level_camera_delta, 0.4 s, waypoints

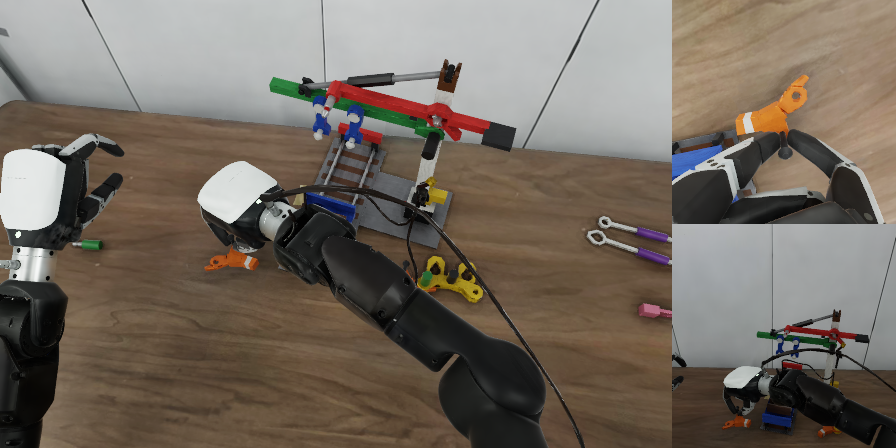R -155 692 336, -4 100 2, -86 -5 51, 5, tips -6 144 174, -3 168 169, -12 129 110, -34 125 105, -51 127 109. L -302 587 402, 53 59 61, 16 -78 61, 22, tips 52 134 169, 48 178 163, 41 132 105, 62 128 97, 78 128 96. Camera 759, -1 88 47, 100 1 0

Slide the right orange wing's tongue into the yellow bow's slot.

R594483424494520513495t500500500 L500500500500500500505t500501500i500500500
